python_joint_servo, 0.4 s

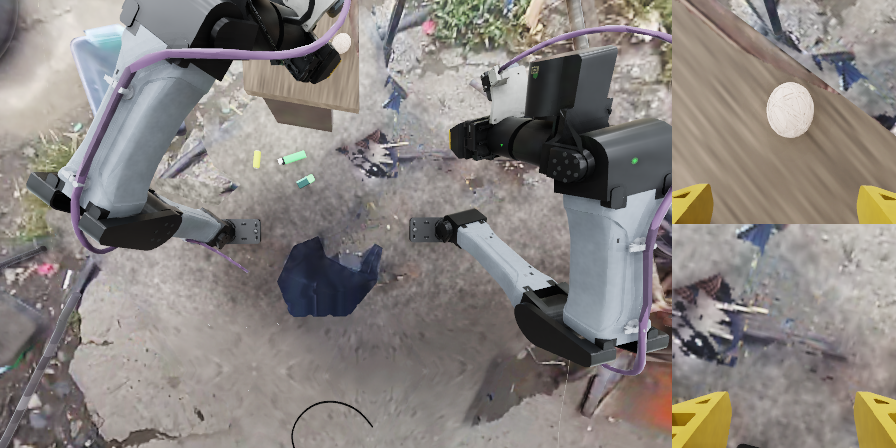R joints 14 59 73 -79 0 0, 200 -261 244, 41 10 -91, 24 -97 1, 52. L joints -38 100 111 -64 6 12, 334 24 291, 41 -44 -80, -78 -62 -5, 59. Camera 47 -6 725, -4 0 -100, -1 -100 0
right.servo_j([0.249, 1.026, 1.268, -1.379, 0.008, -0.002])
right.gripper.move(0.052)
left.servo_j([-0.670, 1.750, 1.929, -1.110, 0.098, 0.212])
left.gripper.move(0.059)

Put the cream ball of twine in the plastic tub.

right.gripper.move(0.053)
left.servo_j([-0.687, 1.758, 1.979, -1.085, 0.087, 0.235])
